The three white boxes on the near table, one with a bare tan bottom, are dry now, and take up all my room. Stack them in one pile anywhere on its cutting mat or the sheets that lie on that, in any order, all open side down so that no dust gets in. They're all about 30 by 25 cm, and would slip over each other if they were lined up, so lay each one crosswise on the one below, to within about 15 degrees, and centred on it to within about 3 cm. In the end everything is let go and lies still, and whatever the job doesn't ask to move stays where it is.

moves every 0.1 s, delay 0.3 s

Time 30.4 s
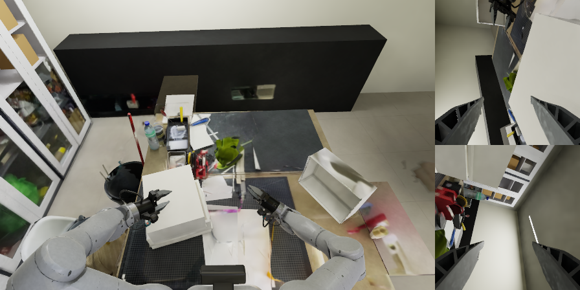C547 R530741406425472560505407462059e602708312 L442715379566540564472592472060e407630286

R530496499497508502500 L537506497489502499500
R530496499497508501500 L536506497490502500500
R529497499497507501500 L536507496490503500500
R530496500497508501500 L537508496489503499500e515498514
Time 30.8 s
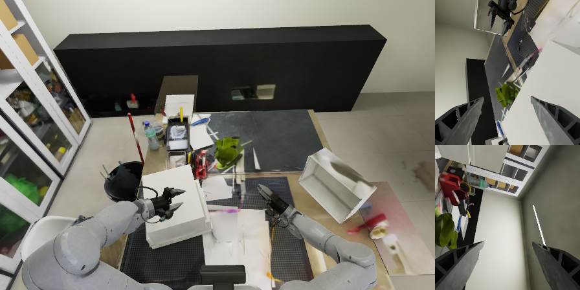C547 R543739406432473569502406466059e607705306 L457717379568547556474587458060e415626290

R529496500497508501500 L535508497489503499500e513500514
R529496499498507501500 L535507497489503499500
R530496499498507501500 L536509496489503499500
R529496499497508501500 L535510496490503499500
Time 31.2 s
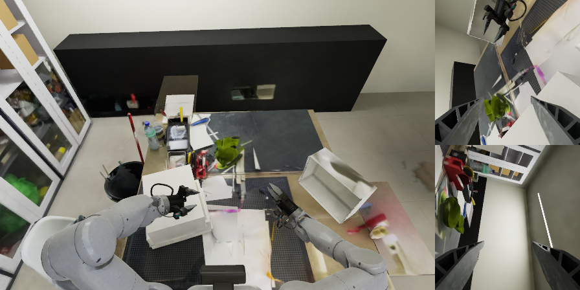C547 R554739406440475576500405469059e610702301 L470719378569554548474581447060e422624295

R529495499496508501500 L534512496490503499500
R530494499497508501500 L534513495489503499500e508508519
R530494500498508501500 L534513495489504499500e505510519
R529496500497508501500 L534512496489503499500
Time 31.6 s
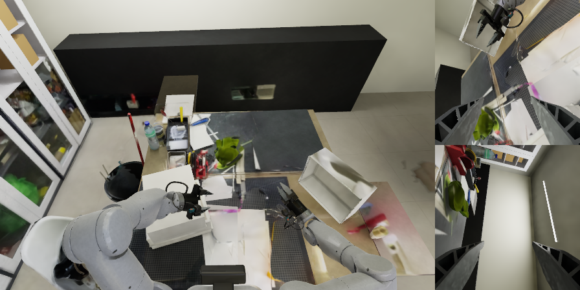C547 R567737405450478584498403474059e613699295 L486723376572559536475571434060e430625303

R529495499497508501500 L533514495489503499500
R529494499497508501500 L532516494490504499500
R529495499497508501500 L531518494490504500500
R529495499497508501500 L532519494490503500500e507518523
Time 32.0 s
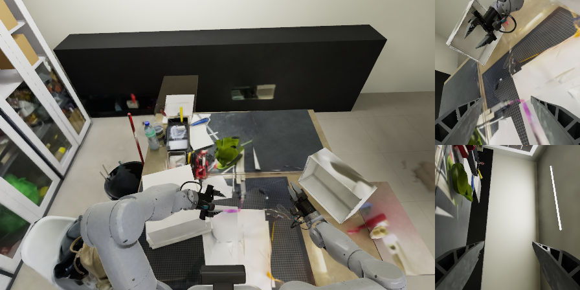C547 R580736405460482590497402479059e615696289 L500728374574563523473560424060e434628311

R529495499497508501500 L531518495490503500500e505520523
R529494499497508501500 L530518494490503499500
R529494499497508501500 L529521495491503499500
R528494499497508501500 L528522493491503500500
